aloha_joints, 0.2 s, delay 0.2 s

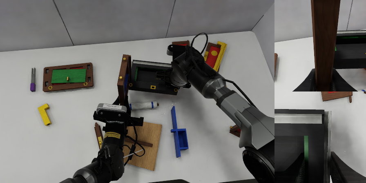R joints 25 122 -96 -12 61 40, 439 -158 113, 23 -7 -97, -22 -98 2, 30. L joints -53 110 -48 -55 -49 29, 375 29 149, 91 -21 -35, -23 -97 -2, 16. Camera 156 6 760, 37 -4 -93, -9 -100 1
[-0.930, 1.921, -0.841, -0.956, -0.864, 0.504, 0.16, 0.434, 2.128, -1.673, -0.208, 1.061, 0.702, 0.30]

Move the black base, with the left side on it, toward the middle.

[-0.915, 1.942, -0.857, -0.929, -0.876, 0.493, 0.00, 0.437, 2.129, -1.671, -0.206, 1.063, 0.697, 0.00]
